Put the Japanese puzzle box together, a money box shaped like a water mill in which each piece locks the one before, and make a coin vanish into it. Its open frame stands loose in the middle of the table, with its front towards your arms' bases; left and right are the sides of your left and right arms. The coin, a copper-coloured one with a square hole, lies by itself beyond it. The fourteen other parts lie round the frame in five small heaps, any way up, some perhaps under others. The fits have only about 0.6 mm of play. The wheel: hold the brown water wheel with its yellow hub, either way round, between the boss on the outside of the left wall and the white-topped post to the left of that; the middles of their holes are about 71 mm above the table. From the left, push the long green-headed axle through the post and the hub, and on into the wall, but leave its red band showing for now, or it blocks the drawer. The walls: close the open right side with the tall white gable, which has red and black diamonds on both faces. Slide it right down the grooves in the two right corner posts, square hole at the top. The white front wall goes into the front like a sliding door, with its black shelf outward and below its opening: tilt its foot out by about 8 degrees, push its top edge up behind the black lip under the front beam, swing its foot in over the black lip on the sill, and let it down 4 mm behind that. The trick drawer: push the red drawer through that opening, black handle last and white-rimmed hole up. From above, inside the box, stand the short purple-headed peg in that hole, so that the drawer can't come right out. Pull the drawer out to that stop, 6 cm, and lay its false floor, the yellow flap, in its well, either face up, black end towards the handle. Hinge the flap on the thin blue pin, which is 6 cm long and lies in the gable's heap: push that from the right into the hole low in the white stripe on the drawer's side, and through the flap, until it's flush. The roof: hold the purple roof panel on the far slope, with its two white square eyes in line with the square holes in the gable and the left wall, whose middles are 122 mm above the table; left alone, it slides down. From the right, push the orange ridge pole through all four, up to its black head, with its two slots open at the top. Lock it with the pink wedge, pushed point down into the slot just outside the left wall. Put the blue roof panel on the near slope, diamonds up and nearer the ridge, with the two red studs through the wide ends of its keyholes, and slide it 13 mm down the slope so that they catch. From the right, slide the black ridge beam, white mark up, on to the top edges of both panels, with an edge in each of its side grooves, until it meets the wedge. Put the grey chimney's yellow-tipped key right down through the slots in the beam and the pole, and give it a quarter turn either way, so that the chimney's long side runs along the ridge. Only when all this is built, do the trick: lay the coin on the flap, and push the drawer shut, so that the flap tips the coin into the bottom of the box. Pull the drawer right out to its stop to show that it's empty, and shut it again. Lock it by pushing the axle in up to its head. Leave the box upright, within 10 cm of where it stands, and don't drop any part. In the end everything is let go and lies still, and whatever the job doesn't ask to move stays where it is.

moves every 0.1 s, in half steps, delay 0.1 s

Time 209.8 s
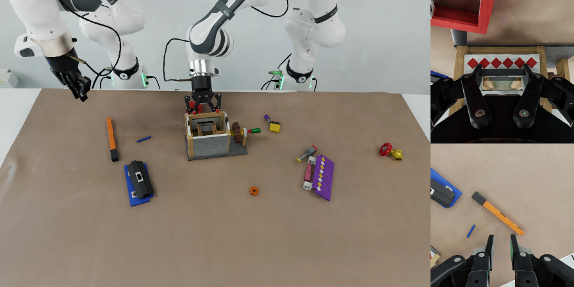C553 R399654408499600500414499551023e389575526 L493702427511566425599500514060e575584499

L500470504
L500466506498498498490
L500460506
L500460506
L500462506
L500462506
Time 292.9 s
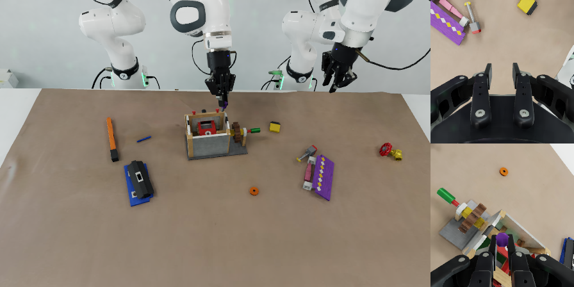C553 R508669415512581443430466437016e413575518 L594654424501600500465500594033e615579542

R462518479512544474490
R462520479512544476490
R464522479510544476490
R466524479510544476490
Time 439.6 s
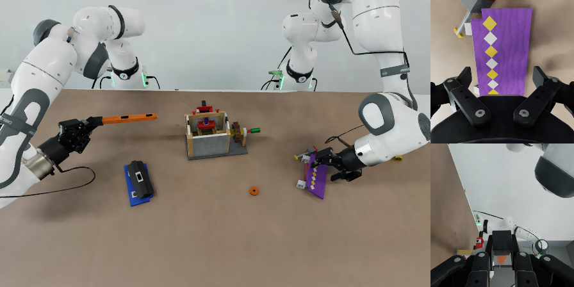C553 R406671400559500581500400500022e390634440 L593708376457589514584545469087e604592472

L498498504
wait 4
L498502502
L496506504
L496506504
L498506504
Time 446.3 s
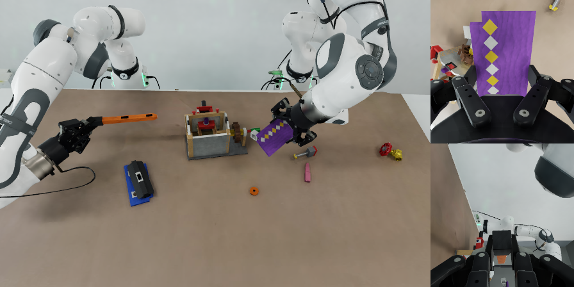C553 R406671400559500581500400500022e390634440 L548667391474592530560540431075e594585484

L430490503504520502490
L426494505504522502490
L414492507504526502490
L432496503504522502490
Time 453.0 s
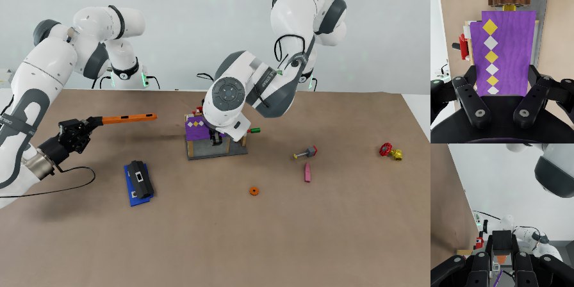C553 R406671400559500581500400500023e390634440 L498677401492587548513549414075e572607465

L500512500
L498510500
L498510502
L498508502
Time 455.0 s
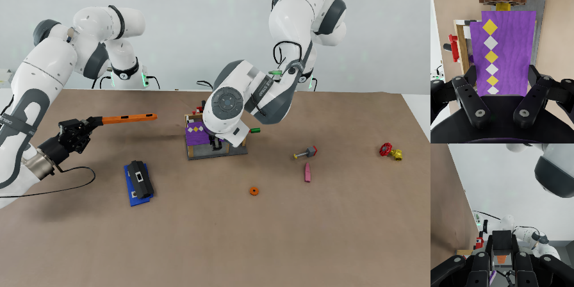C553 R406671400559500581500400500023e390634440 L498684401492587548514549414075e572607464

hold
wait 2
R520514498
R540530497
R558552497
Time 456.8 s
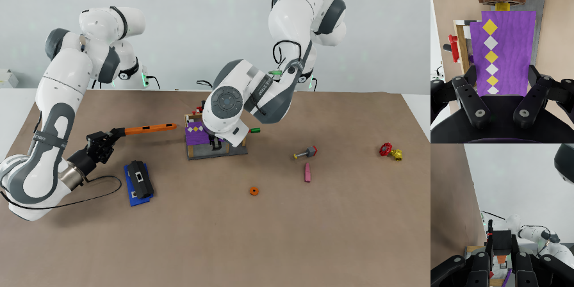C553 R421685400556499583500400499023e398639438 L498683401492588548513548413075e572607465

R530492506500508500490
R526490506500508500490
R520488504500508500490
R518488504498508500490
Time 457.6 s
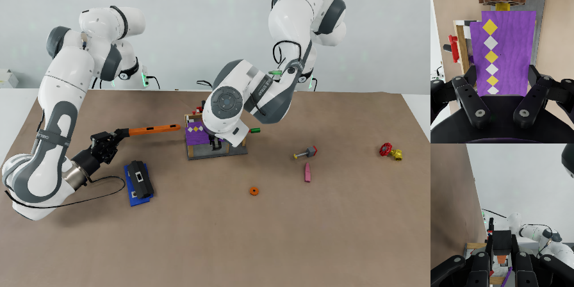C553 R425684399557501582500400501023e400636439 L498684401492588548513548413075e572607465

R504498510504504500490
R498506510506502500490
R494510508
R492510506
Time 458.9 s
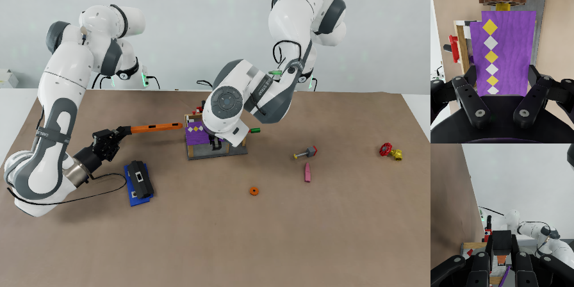C553 R426684401559499581500400499023e401633440 L498684401492588548513548413075e572607465

R496504498
R496504498
R496504500
R498504500
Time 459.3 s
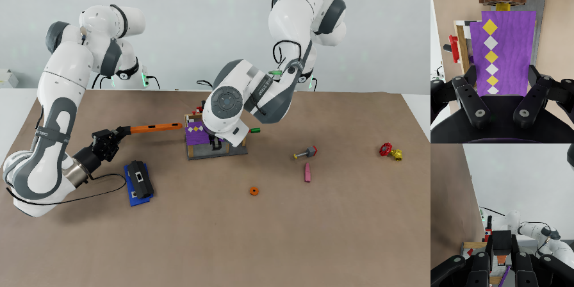C553 R425684401559500581500400500023e401634440 L498684401492588548513548413075e572607465

hold
hold
hold
R500496502
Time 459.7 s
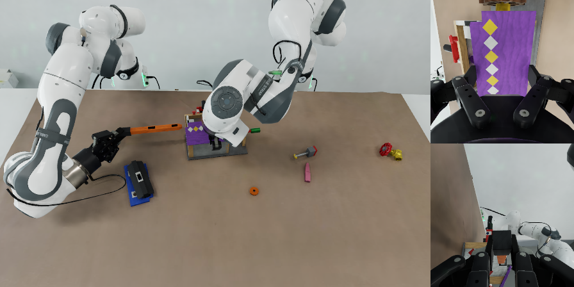C553 R425685400558499581500400499023e401634439 L498684401492588548513548413075e572607465

R500496502
R500496502
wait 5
R504498500
R510498500
R510498500
R510498500
R508500500
R508500500
R508500500
R506500500
R506500500
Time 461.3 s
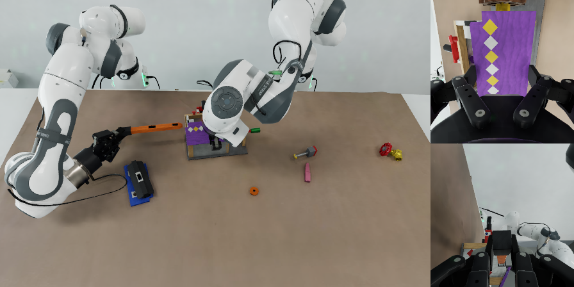C553 R426684401558499582499400499023e401634439 L498684401492588548513548413075e572607465

R504500500
hold
R506500500
R512500500
R512500500
R510498500
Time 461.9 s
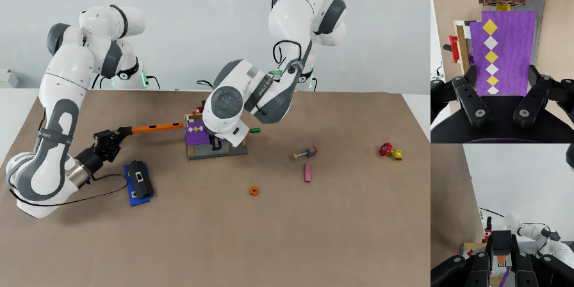C553 R427684401557499582499400499023e401634439 L498684401492588548513548413075e572607465

R508498500
R506498500
R504498500
R504496500
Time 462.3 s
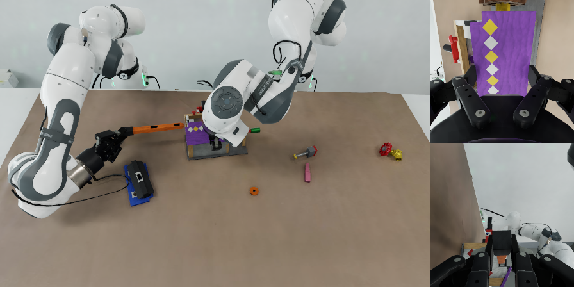C553 R427684401558499582500400500023e402634440 L498684401492588548513548413075e572607465

R504496502
R502498502
R502498500
hold
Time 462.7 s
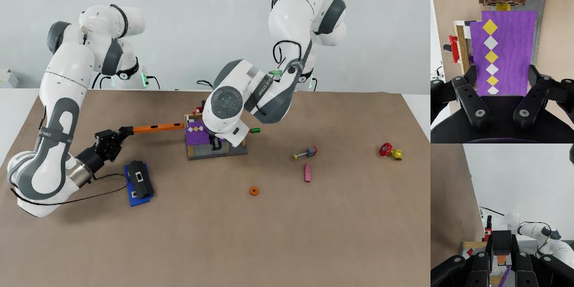C553 R428684401558499581499400499023e402633440 L498684401492588548513548413075e572607465

R506500500
R510502500
R508502500
R506500500
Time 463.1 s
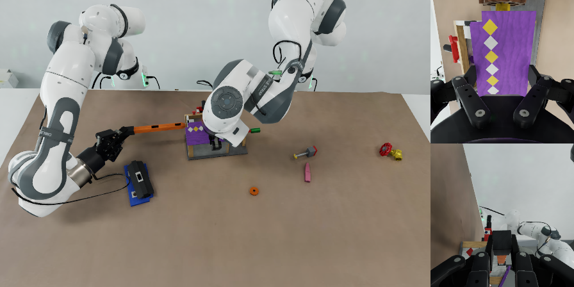C553 R429684401558499581499400499023e402633440 L498684401492588548513548413075e572607465

hold
hold
R502498500
R506498500
R512500500
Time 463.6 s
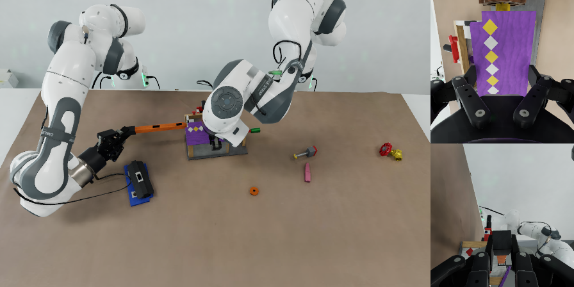C553 R429684401558499581499400500023e403632440 L498684401492588548513548413075e572607465

R516500500
R522500502
R524498502
R526498502
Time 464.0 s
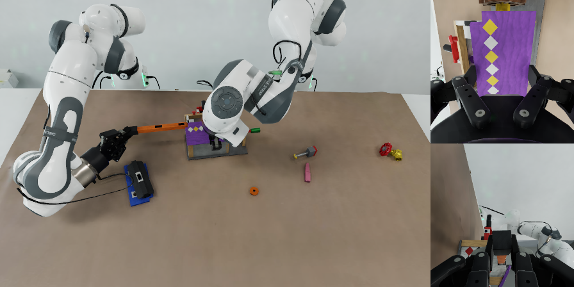C553 R432684402558499581498400500023e404632440 L498684401492588548513548413075e572607465

R526498502
R526498502
R530500504
R536500505
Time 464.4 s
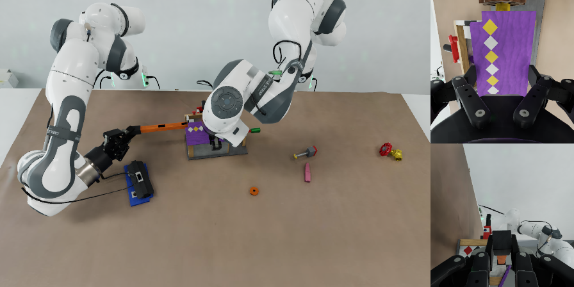C553 R434684402559499581499400500023e405631441 L498684401492588548513548413075e572607465

R540500505
R546500505
R546500505
R540500505
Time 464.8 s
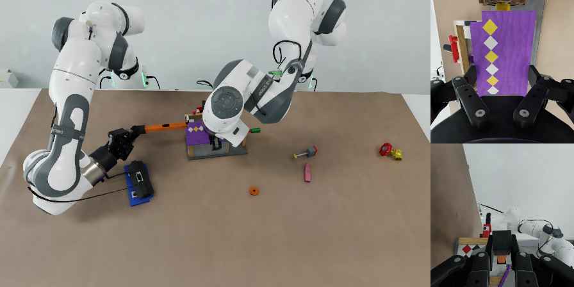C553 R439684403558499581499400500022e407629441 L498684401492588548513548413075e572607465

R534500505
R530498502
R528498502
R528498502
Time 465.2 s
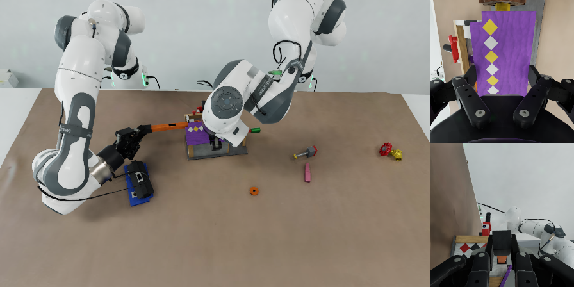C553 R443684404558499581499400500022e409628442 L498684401492588548513548413075e572607465

R532498503
R534498503
R532498503
R530498502
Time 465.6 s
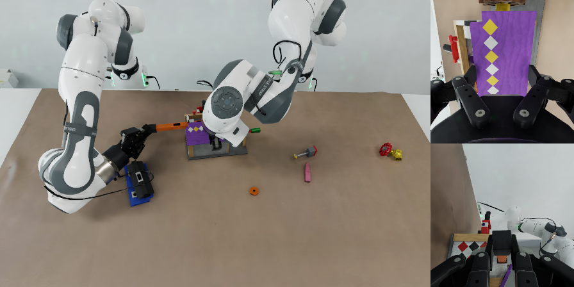C553 R448684404558499581499400500022e411627443 L498684401492588548513548413075e572607465

R526498502
R526498502
R526498502
R524498502
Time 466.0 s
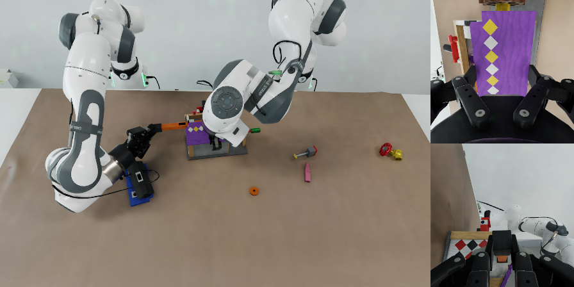C553 R452684405558499581499400500022e413626443 L498684401492588548513548413075e572607465

R522498500
R518498500
R516498500
R516498500
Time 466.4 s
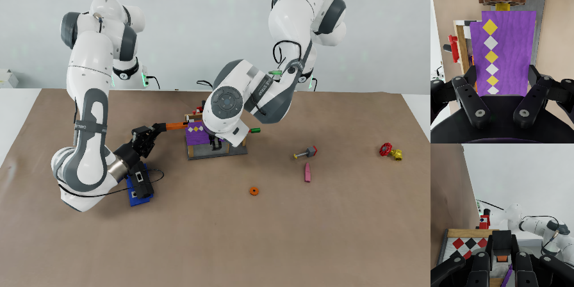C553 R455684406558499581499400500022e414625444 L498684401492588548513548413075e572607465

R514498500
R510498498
R504500498
hold
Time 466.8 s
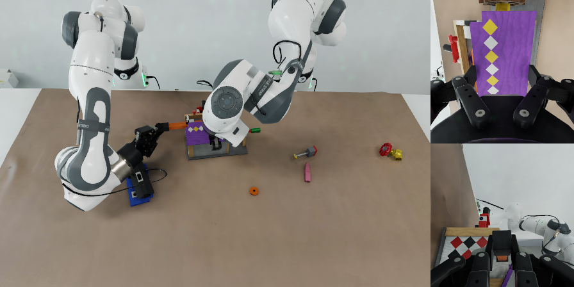C553 R457684406558499581499400500022e415625444 L498684401492588548513548413075e572607465

hold
hold
hold
hold
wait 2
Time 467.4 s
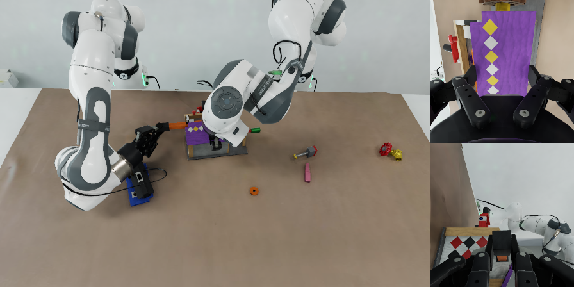C553 R457684406558499581499400499022e415624444 L498684401492588548513548413075e572607465

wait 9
R508500498
R516500500
R522500500
R530500502
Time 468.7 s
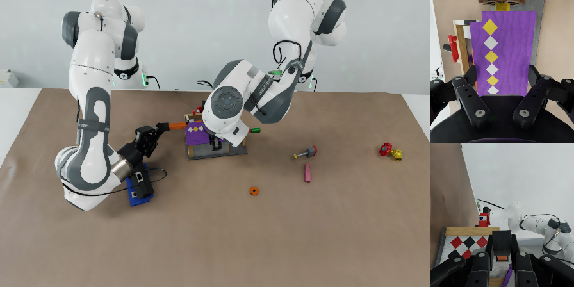C553 R457684406558499581500400499022e415624444 L498684401492588548513548413075e572607465

R534500505
R536500507
R528500506
R528500506
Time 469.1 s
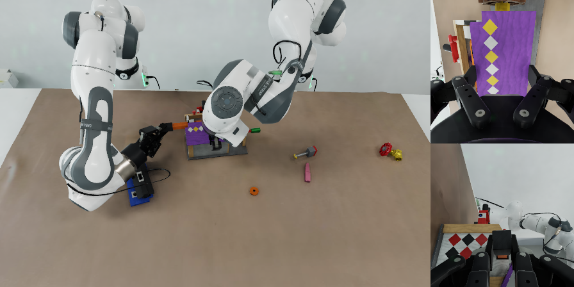C553 R461684406558499581500400499022e415624445 L498684401492588548513548413075e572607465

R528500508
R526500508
R530500508
R536500509500498500490
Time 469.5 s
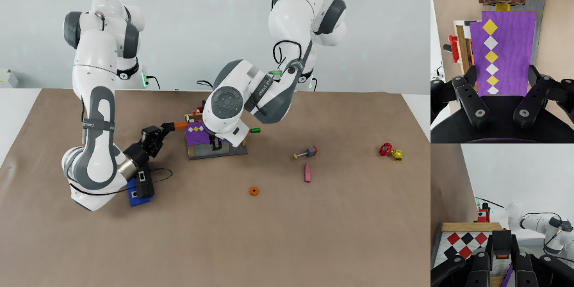C553 R462684406558499581500400499022e416624445 L498684401492587548513548414075e572607465

R538500511
R538500509
R538500509
R536500509
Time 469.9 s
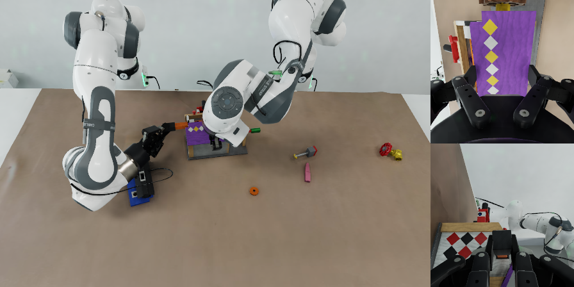C553 R462684406558499581500400498022e416624445 L498684401492587548514548414075e572607465

R536500509
R536500509
R534500509
R534500509
R534500509
R528500506
R522500506
R516500504 L500500500500500500490
R514500504
R514500504 L500500500500500498514
R514500504 L500500500500500498512
R514500504 L500500500500500498512
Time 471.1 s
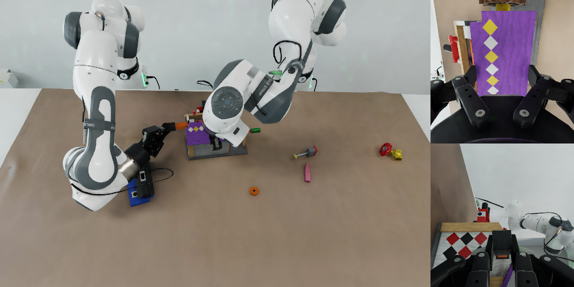C553 R462684406558499581500400498022e416624445 L498684401492587548514548414078e572607465

R514500504 L500502500500500498509
R512500502 L504504498
R508500502 L508506498
L508506498
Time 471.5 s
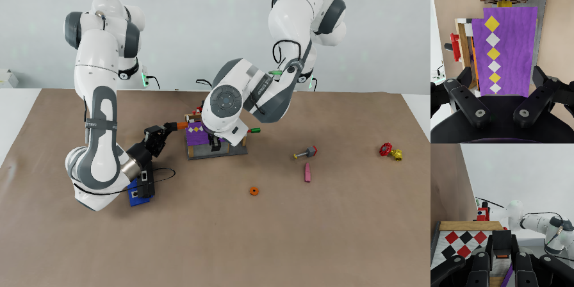C553 R464684406558499582500400499022e416624445 L497683402492587548513548414087e572607465

L508506498
L506506498
R496500502 L506506498
R496500500 L504504498
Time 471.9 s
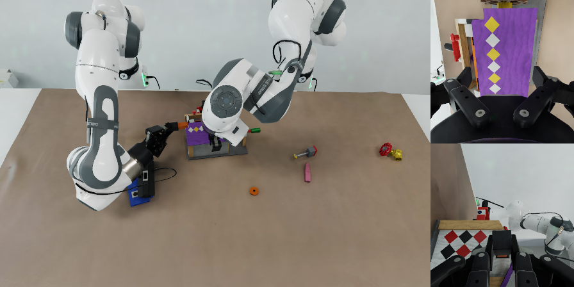C553 R465684406558499582500400499022e417624445 L498683402492587548514549414087e572607465

R496500500 L502504498
R496500500 L502504498
R496500502
R496500502
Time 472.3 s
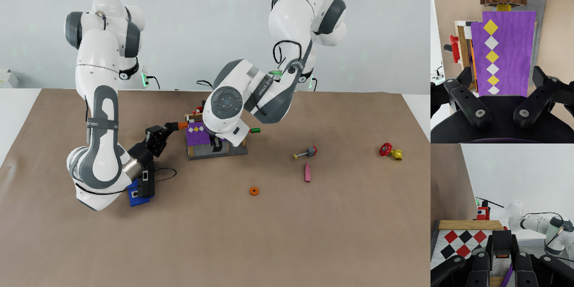C553 R465684406558499582500400499022e417624445 L499684401493587548514549414087e572607465

R496500502
R496500502
R496500502
R496500502
R496500502
R496500502
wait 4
R504500502
R510500502
R514500504
R520500504
R524500504
R528500504
R532500506
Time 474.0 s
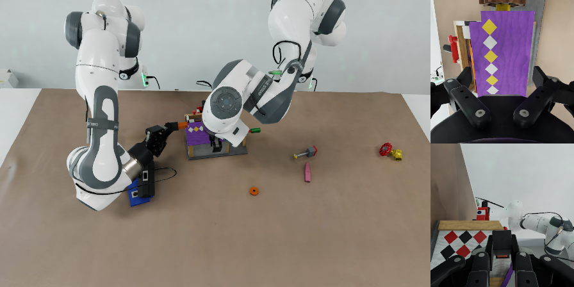C553 R465684407558499582500400499022e417624445 L498684401493588548514548414087e572608465

R538500507500502500490
R540500507
R544500507
R548500507
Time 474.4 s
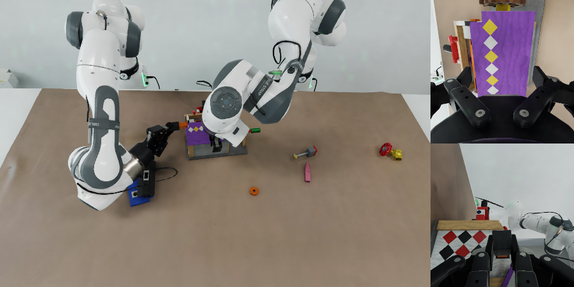C553 R466684407558499582500400498022e417624445 L498684401493588548514548414087e572608465

R550500507
R552502507
R552502507
R546502505
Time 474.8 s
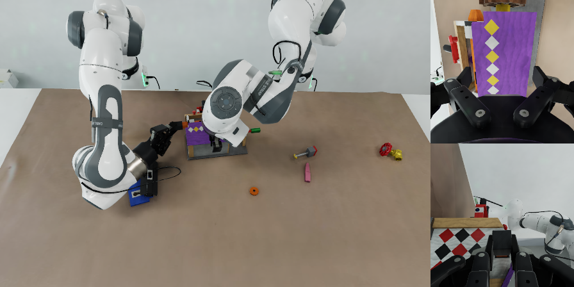C553 R469684408558498582499400498022e418624446 L498684401493588548514548414087e572608465

R542502505
R542502505
R540502505
R536502505
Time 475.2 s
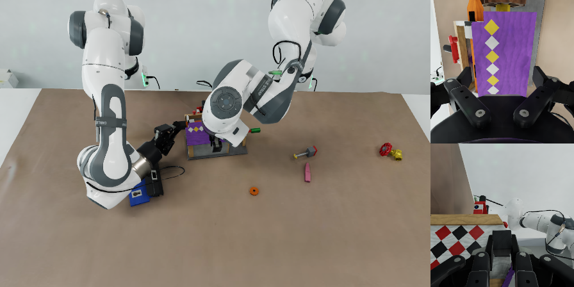C553 R472684408558498582499400498022e419623446 L498684401493588548514548414087e572608465

R532502505
R528502502
R528502502
R528502502
R528502502
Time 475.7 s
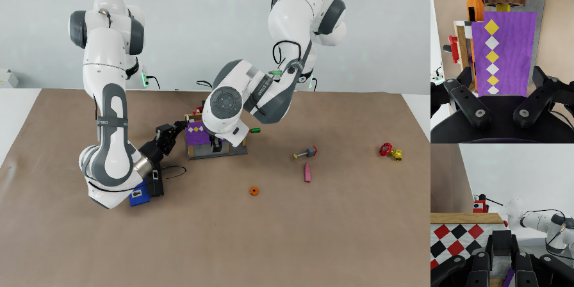C553 R473684408558498582499400498022e420623446 L498684401493588548514548414087e572608465

R526502502
R524502502
R512502500 L500480490
R500500500 L502460480
R500500500500500500516 L510446468500504504500
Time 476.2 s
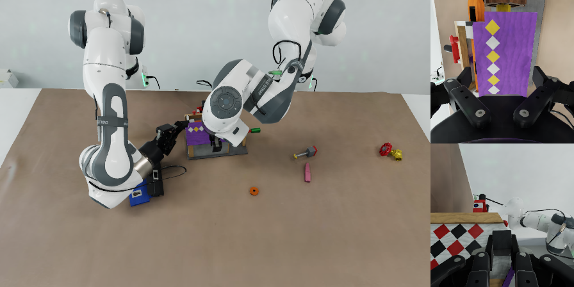C553 R473684408558498582499400498022e420623446 L499682401493587548513549414087e571608464

R500500500500500500516 L519442460500510506500
R500500500500500500516 L539458461498524512500
R500500500500500500509 L553474461498536518500
R488500480 L565488465500542522500
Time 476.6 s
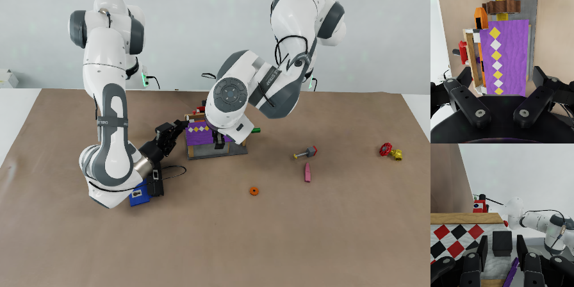C553 R473684408558498581499400498038e419623446 L503674396495588548502548412087e572610462

R477500462 L572492469500544524500
R459494449494500502500 L576494471502546524460
R447490439488498504500 L578494475500548524460
R437476453474496508500 L578496477502548524460
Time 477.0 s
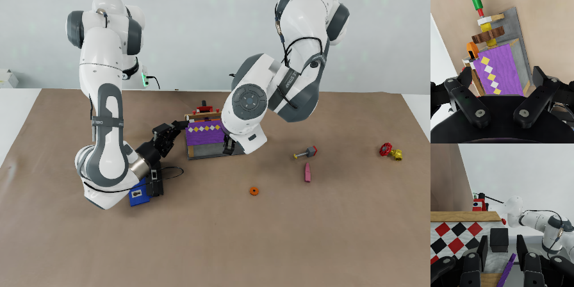C553 R470682404560500580500400500038e417622446 L516674391498588548475546415070e575611460

R432466473462492511500 L578498479502548524467
R430454491452490513500 L582500479502548524483
R430444501446490513500 L584504479502548524489
R430440509444490515500 L586510479502548524500
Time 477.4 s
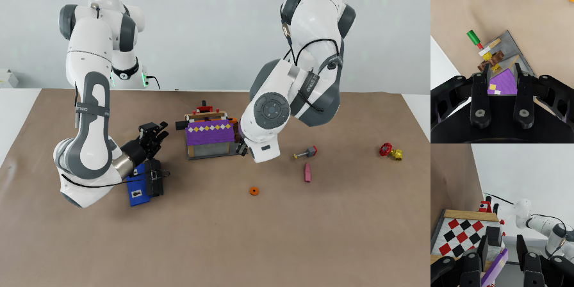C553 R459677400558518580505402518038e414616449 L529674386500588548449542425036e580611458

R430444515444490515500 L586514481502548524500
R452464517460492509500 L558512493504532518500
R450468519462492507500 L558518495504532518500
R444474519460490509500 L564522495504536518500
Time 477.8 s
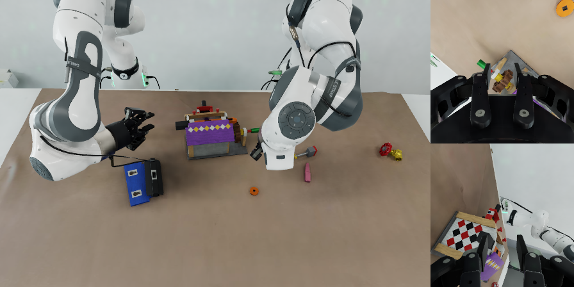C553 R451667401553539575511409540038e412603458 L541676382502588548431536438036e584611457

R452488515466492507500 L550520497504530516500
R446478515464490509500 L556524493504532516500
R438472515460488511500 L564528489504536518500
R448478511466490509500 L550524493502530516500
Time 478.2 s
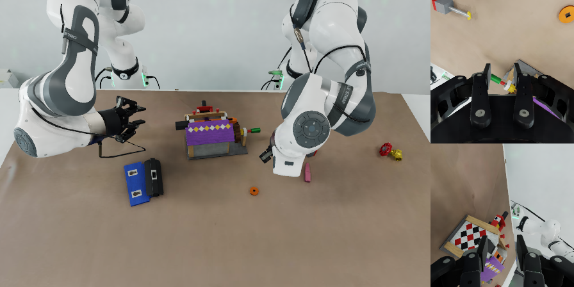C553 R443665403548554569514418555038e411594466 L550679380504587549418531452036e587611456

R442472513462488509500 L556530491502532518500
R436470513460488511500 L562536489502536520500
R446478511466488509500 L548530491502528516500
R442474513464486511500 L552538489502530518500
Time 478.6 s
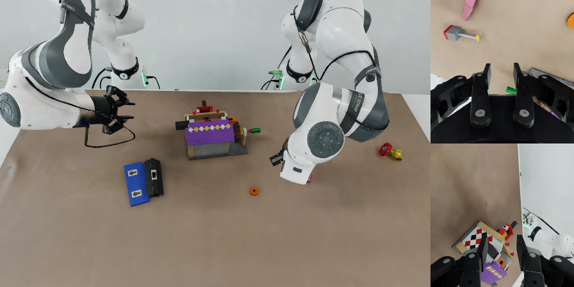C553 R435661404542568560516429569038e408587476 L560683377506587550409525468036e590612454

R434476513460484513500 L556544487502536520500
R446482509468486511500 L544538489502530516500
R442478511464486511500 L548544489502532518500
R434478511462484513500 L552550487502536520500
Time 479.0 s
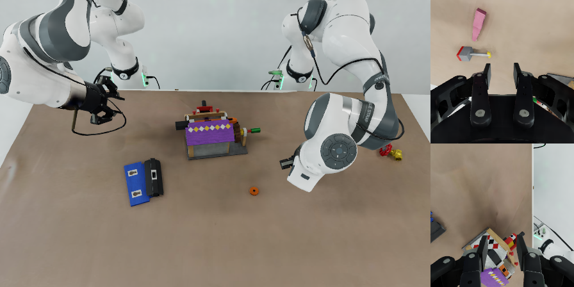C553 R428658405535579550516442580038e405581486 L568688375508586550403518484036e593614453

R444484507468486511500 L542542491502528516500
R442480509466484511500 L546548491502532518500
R436480509462482515500 L548554487502536520500
R446484505468484513500 L536546491502530518500
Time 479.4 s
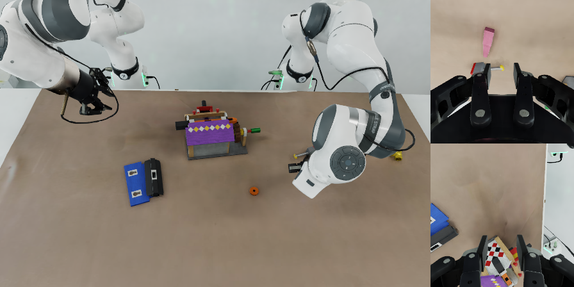C553 R419656406526589538515457589038e400577497 L577695372510586550401510502036e595616451

R446484509466484513500 L536554497502528516500
R444484507464482515500 L532558501502526516500
R452488505468484513500 L524550502500522514500
R454488505470484514500 L516548512500514510500
